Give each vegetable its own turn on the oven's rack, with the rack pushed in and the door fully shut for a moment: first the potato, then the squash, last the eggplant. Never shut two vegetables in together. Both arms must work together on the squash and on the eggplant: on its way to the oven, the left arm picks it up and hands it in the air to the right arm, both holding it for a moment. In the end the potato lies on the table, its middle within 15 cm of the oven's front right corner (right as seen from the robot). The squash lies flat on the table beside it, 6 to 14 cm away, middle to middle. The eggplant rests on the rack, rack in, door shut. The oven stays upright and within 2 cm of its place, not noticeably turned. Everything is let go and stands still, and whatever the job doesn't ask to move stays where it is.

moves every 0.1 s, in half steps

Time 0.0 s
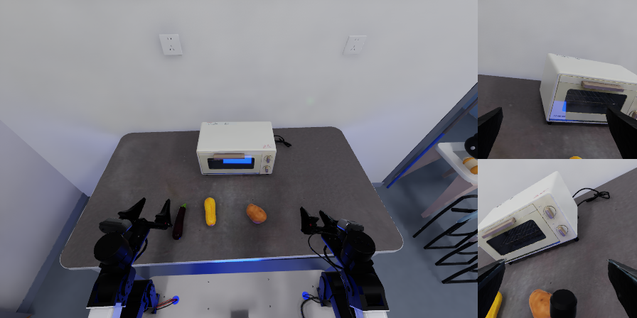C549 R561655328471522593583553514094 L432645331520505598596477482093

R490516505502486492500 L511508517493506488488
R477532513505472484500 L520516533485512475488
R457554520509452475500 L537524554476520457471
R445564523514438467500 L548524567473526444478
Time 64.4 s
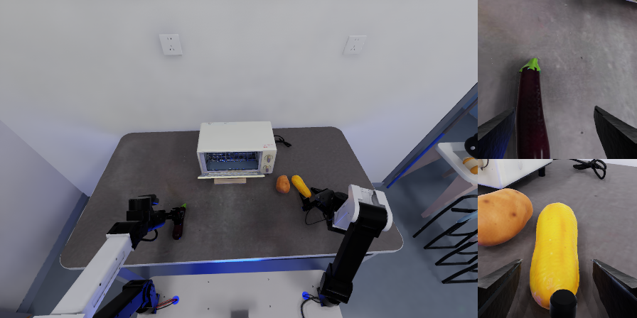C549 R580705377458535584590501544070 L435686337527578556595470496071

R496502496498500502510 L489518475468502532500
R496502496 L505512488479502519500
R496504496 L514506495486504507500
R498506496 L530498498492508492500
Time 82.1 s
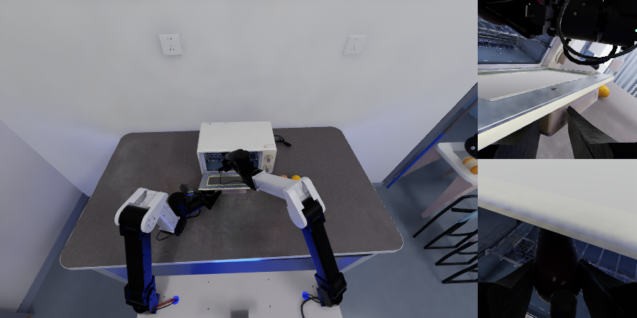C549 R486680412454536581587500549039 L479690367582507557553451430023

R489530523492498496490
R495530510492500496490
R500522504494500496490
R502518500496498498533
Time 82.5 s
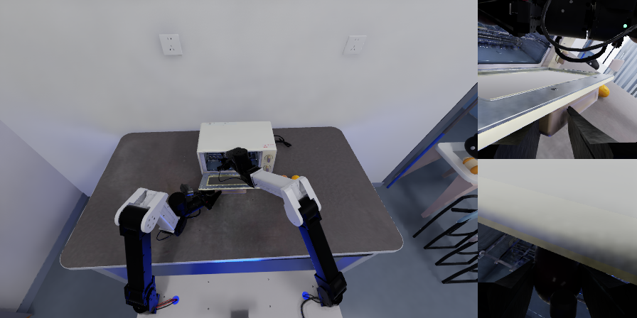C549 R485682414455538580587500549041 L479690367582507557553451430023

R500516500498498498533
R502516500498500498529
R502516500498500498509
R502514500
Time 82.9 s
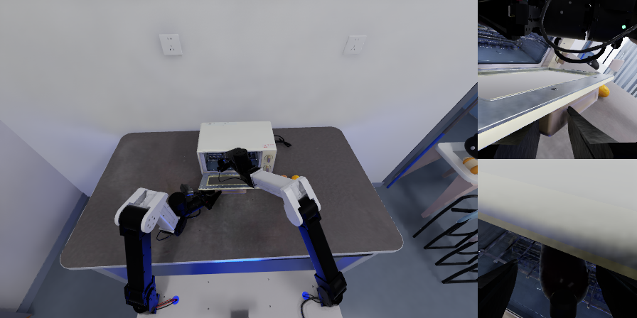C549 R485683414455539580587500549071 L479690367582507557553451430023

R500510500
R502506500
hold
hold
R511496481
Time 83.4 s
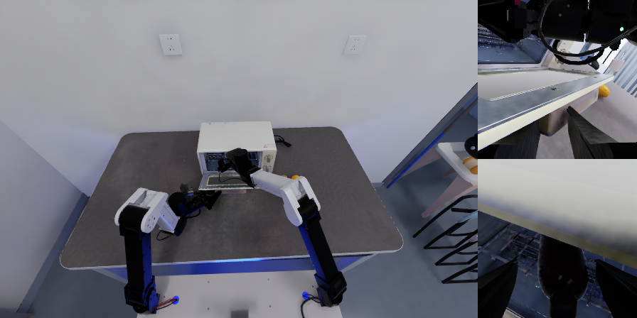C549 R486684414455540580587500549071 L479690367582507557553451430023

R520488461502500502500
R532474440
R536462428
R539462422500498500500
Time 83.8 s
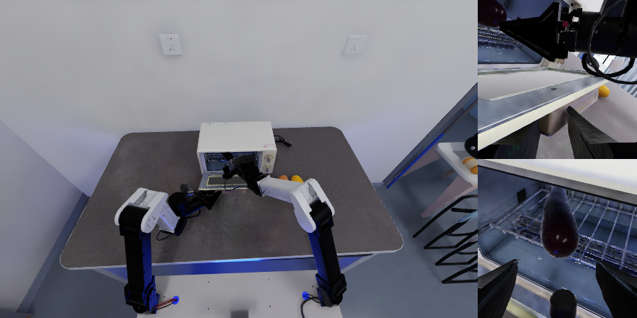C549 R493682402455540580587500550071 L479690367582507557553451430023

R541466420494500498500
R543466420492500496500
R543470418492500496500
R545468418494502498500
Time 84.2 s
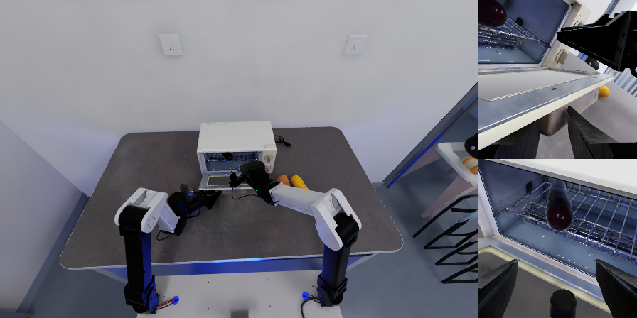C549 R501675387455544578586500550071 L479690367582507557553451430023

R545466418494502498500
R549462411496502500509
R556462401498502500509
R547468415500502500519
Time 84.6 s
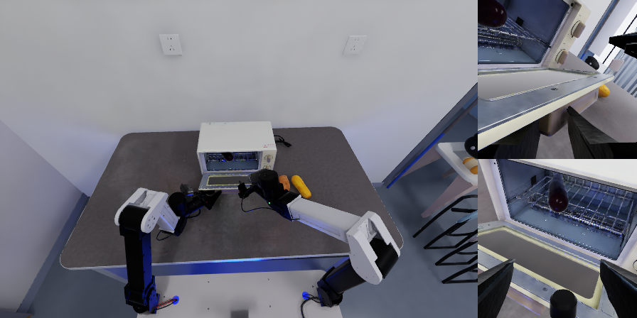C549 R510668370455545577587500550082 L479690367582507557553451430023

R538474430500502500515
R522488461498502500508
R511494485
R502500496
